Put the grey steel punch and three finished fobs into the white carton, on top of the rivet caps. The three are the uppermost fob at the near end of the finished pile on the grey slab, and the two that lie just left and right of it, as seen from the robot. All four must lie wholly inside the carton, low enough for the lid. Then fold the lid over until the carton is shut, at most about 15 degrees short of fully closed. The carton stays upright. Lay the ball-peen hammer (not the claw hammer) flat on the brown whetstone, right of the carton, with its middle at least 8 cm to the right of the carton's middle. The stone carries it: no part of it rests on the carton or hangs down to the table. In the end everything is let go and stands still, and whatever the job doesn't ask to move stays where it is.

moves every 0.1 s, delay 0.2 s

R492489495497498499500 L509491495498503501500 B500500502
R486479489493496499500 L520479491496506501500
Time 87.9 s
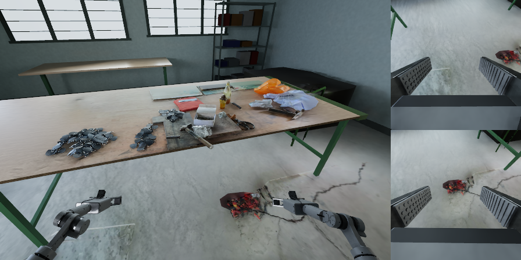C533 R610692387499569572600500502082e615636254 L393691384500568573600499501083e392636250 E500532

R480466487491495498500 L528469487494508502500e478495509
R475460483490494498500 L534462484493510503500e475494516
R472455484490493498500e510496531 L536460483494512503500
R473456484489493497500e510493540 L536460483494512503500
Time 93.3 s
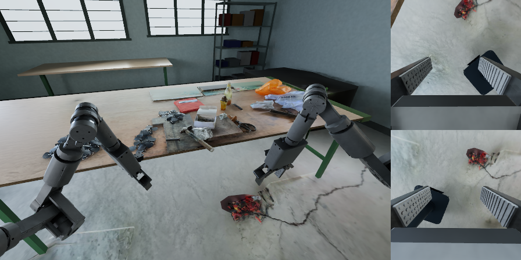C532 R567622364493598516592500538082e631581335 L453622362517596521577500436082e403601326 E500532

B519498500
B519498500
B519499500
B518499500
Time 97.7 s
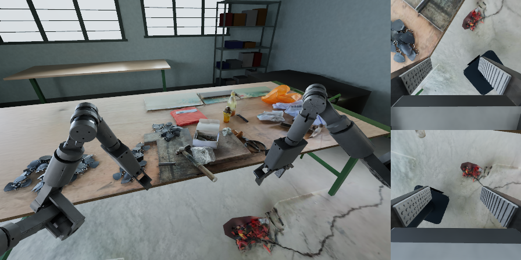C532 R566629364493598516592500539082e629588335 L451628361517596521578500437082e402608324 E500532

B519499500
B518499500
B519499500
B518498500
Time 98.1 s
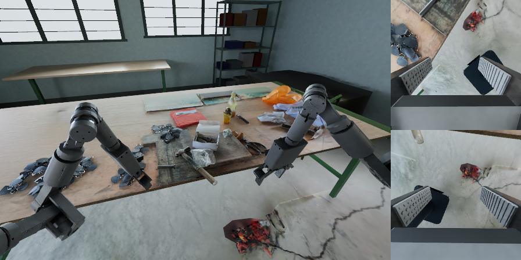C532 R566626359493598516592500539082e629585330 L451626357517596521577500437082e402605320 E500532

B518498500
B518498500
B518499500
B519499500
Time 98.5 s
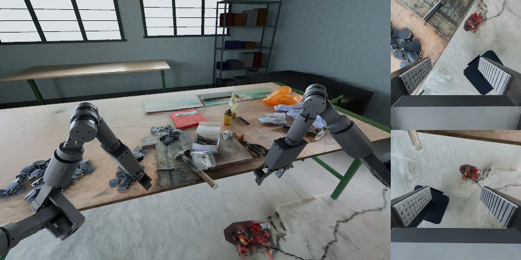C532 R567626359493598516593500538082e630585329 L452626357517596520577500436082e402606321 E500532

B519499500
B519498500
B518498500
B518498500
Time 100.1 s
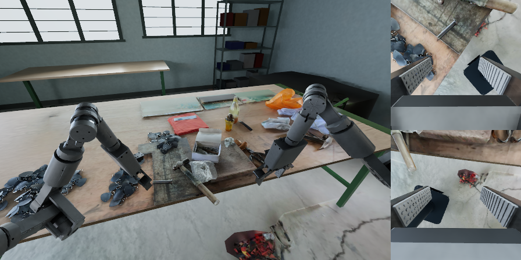C532 R563622360493598516592500539082e626582331 L448622358517596521577500437082e399602321 E500532

B518498500
B518498500
B519498500
B519499500
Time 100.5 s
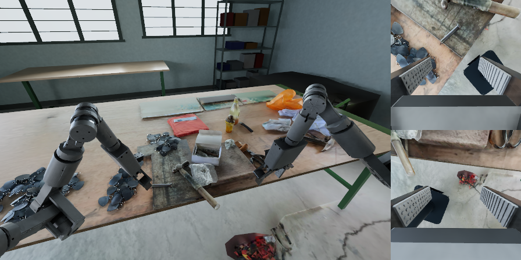C532 R561622362493598516592500538082e625581333 L447622360517596521577500436082e397602324 E500532

B519499500
B518499500
B518498499
B518498499
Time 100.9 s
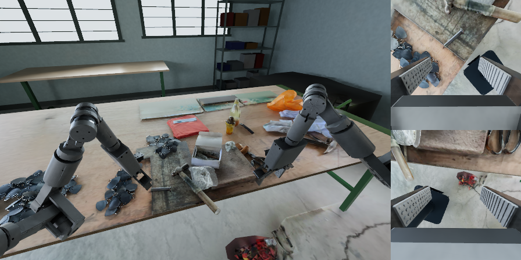C532 R564623362493598516592500538082e628583332 L450623360517596521577500436082e400603324 E500532

B518498500
B519498500
B518499500
B519499500
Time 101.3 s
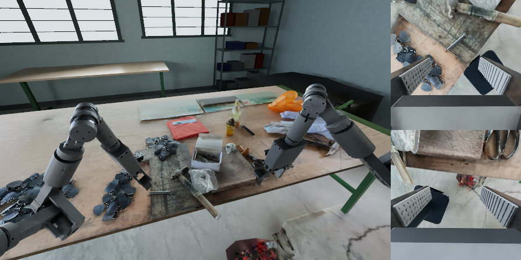C532 R567624360493598516592500538082e630583331 L452624358517596521577500436082e402604322 E500532

B518499500
B518498500
B518498500
B518498500
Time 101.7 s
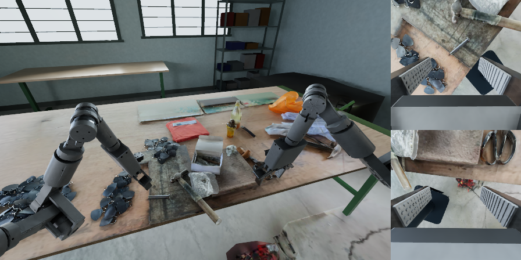C532 R566626362493598516592500540082e630585333 L452625358517596521578500438082e403605320 E500532

B519498500
B519499500
B519499500
B518499500
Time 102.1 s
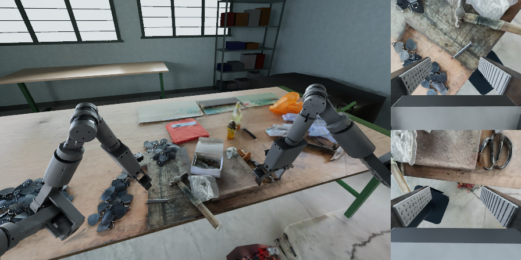C532 R566625361493598516593500538082e629584331 L451625360517596520577500436082e401605323 E500532

B518498500
B518498500
B518498500
B519498500
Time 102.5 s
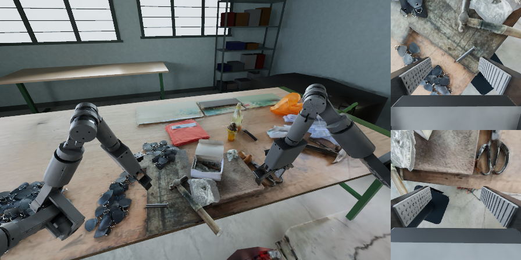C532 R566623360493598516592500538082e629583331 L451623357517596521577500436082e401603321 E500532

B518499500
B518499500
B518498500
B518498500
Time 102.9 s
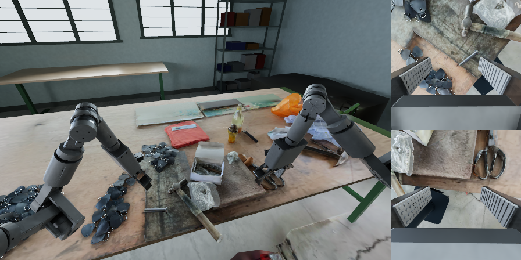C532 R562621357493598516592500538082e625580328 L447621355517596521577500436082e398600318 E500532

B519498500
B519498500
B519499500
B518499500
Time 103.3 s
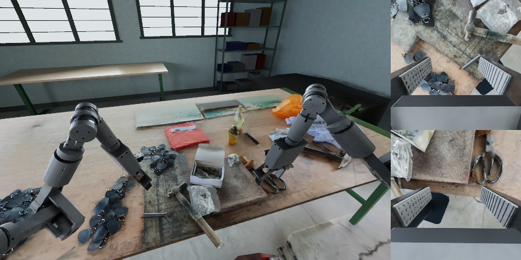C532 R561628361493598516593500538082e624588331 L446628359517596520577500436082e396608323 E500532

B518499500
B518498500
B518498500
B519498500
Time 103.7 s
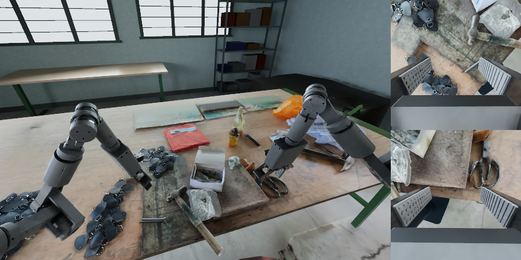C532 R562626355493598516593500537082e625585326 L447626355518596520576500435082e397606319 E500532

B519498500
B519499500
B518499500
B518499500
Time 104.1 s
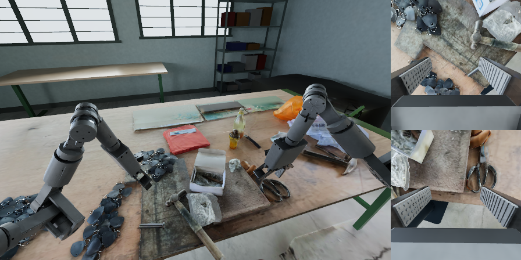C532 R566622355493598516593500537082e629581325 L451622354518596520576500436082e401602318 E500532

B518499500
B518498500
B518498500
B518498500
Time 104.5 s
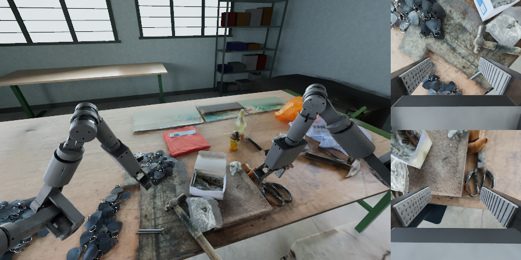C531 R564624361493598516593500538082e627583331 L450624360518596520577500436082e400604323 E500532

B518498500
B518499500
B519499500
B519499500
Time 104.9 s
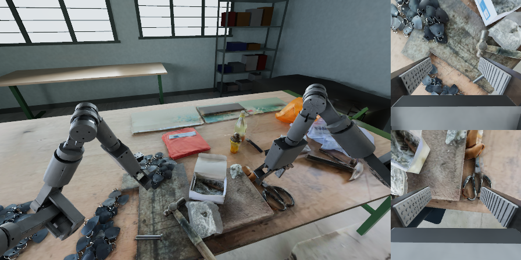C532 R566623362493598516593500537082e628583332 L451623361518596520576500436082e401603325 E500532

B519498500
B518498500
B518498500
B513499500
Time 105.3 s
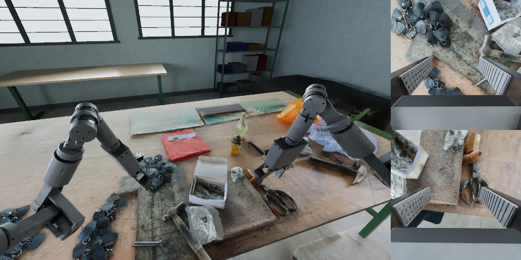C533 R564627358493598516592500538082e627586329 L450627356517596521577500436082e400607319 E500532

B508499500
hold
hold
hold
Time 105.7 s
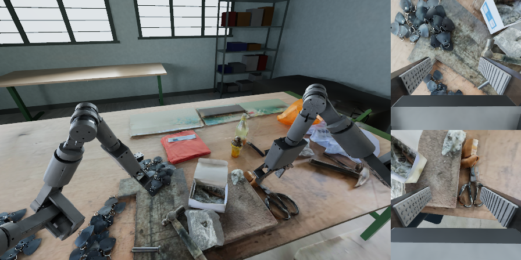C532 R564622358493598516593500537082e627582328 L450622357518596520576500435082e399602321 E500534

E500591
E500591
E500545
E500509
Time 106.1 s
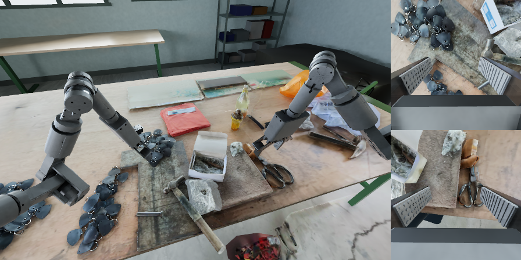C541 R565621354493598516593500538082e628580324 L451621352517596520577500436082e401601316 E500543

hold
hold
hold
L501502494500503501495
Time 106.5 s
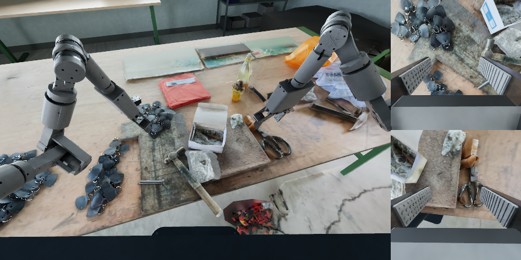C550 R566619352493598516592500538082e629579323 L451619350517596521577500436082e401599313 E500550

L503505489500507501495
L503505490499506501500
L502505489499505502495
L503506488500507502500
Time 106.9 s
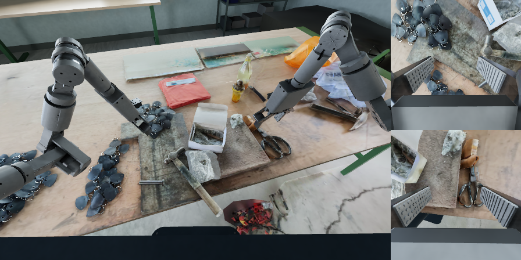C550 R566619352493598516592500538082e629579323 L452620347518597519573500432076e401600313 E500550

L503506488499508501500e495501499
L501504492499504501500e494499501
L501504492500504502500
L503505489500507502500
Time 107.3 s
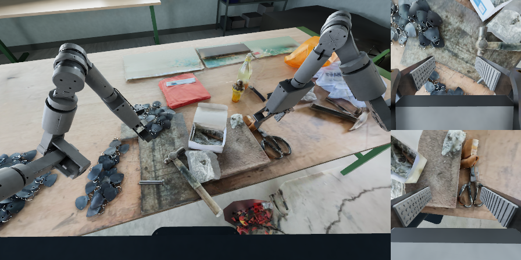C550 R566619352493598516592500538082e629579323 L453622342517597517566501425073e401601312 E500550

L503505488499507501500
L501504493499504501500
L501504493499504501492
L503505488499507501492
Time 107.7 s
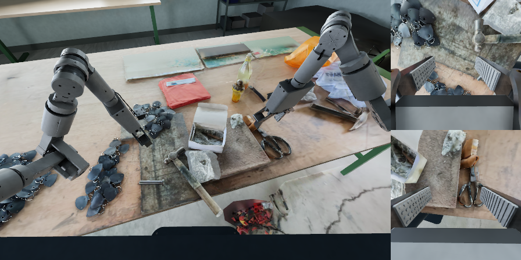C550 R566619352493598516592500538082e629579323 L454624339516598515560502420073e401601311 E500550

L503506487500508502493
L502504492500504501500
L502504492499504501500e496498501
L502505489499507502500e496498502
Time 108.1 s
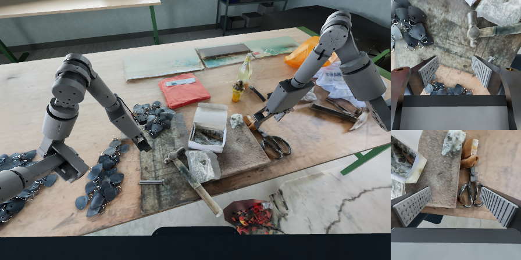C550 R566619352493598516592500538082e629579323 L455626334516598513553503415062e401602310 E500550

L502505489500507502500
L502504493500504501500
L502504492499504501493
L502505489499507502493
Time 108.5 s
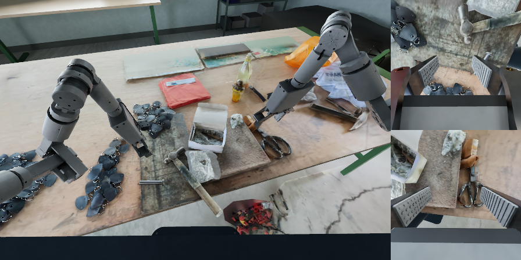C550 R566619352493598516592500538082e629579323 L456628330514598510545503411062e401602310 E500550

L503506488499507502494
L502504492499504501500
L502504492500505501500e496499501
L502505489500507501500e497499501
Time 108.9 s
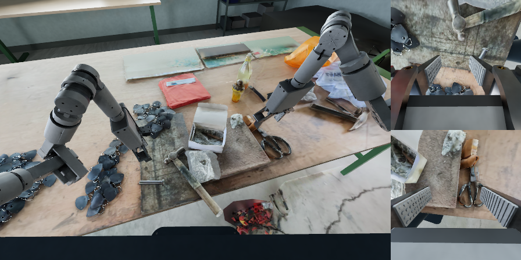C550 R566619352493598516592500538082e629579323 L457630326513599508538502407054e401603310 E500550

L502506488499507502500
L502504492499504501500
L502503492500504501493
L502505489499507502493
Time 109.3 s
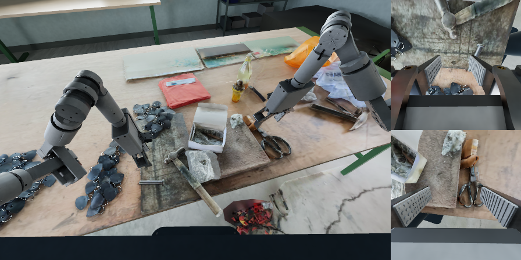C550 R566619352493598516592500538082e629579323 L458632321512599506529502404053e401603309 E500550

L503506488499507502494
L502504493500504501500
L501503493500504501500e497498502
L502504491499505501500e497497503
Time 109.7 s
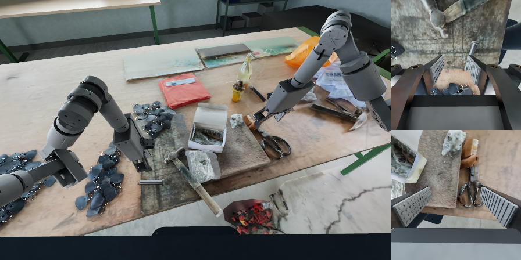C550 R566619352493598516592500538082e629579323 L459634318510599504521502402045e402603309 E500550

L502505491499506501500
L501504492500505501500
L501502494500503501500
L501502495499503501493
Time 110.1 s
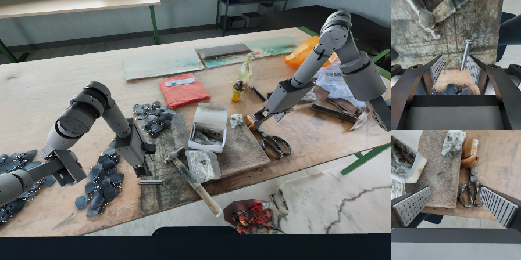C550 R566619352493598516592500538082e629579323 L460635314509600503514501401045e402603309 E500550

L501503494499504501493
L502503494500503501494
L502503495500503501500
L501503495500503500500e497497503
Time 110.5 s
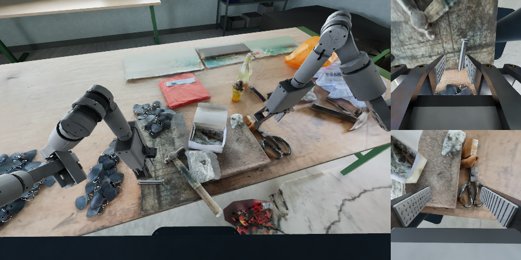C550 R566619352493598516592500538082e629579323 L461636312507600501509501400036e402603309 E500550

L500502496500502500500e496496504
L500502497500502501500
L501502497500502501500
L501502497
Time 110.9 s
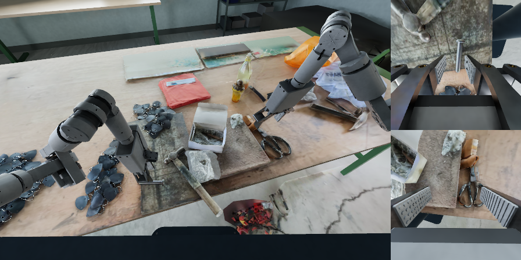C550 R566619352493598516592500538082e629579323 L461637310507600501505501400036e402603309 E500550

L500503498500502500500
L500504498
L500504498
L500504498499501501500
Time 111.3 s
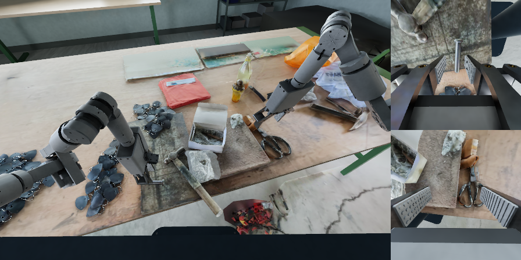C550 R566619352493598516592500538082e629579323 L461638308506600501503500400036e402603309 E500550

L500504498
L501504499
L500504498500501500500e496498502
L500502499e496498502
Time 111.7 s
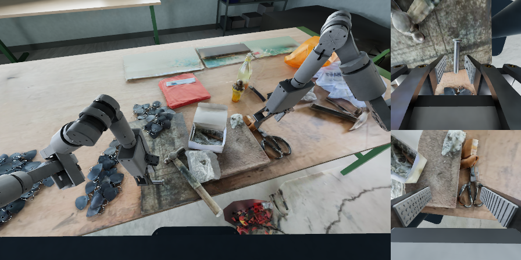C550 R566619352493598516592500538082e629579323 L461640308505600500502500400036e402603309 E500550

hold
hold
hold
L499502500
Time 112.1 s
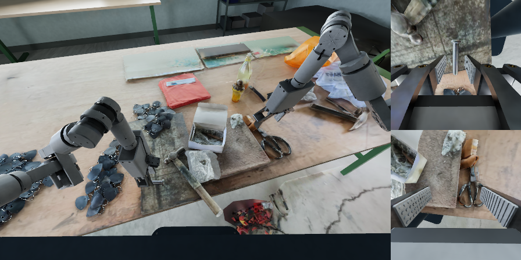C550 R566619352493598516592500538082e629579323 L462641308506600500501500400036e401603309 E500550

L500504500500501500500
L500505500
L499504500500501500500
L499503500
L499503500500501500500
L500504500
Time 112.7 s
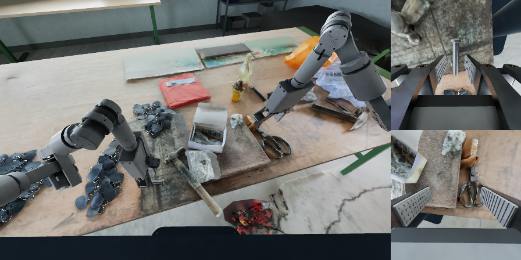C550 R566619352493598516592500538082e629579323 L462642308506600500499500400036e400604308 E500550

L500505500500501500500
L499505500
L499503500
L500503500
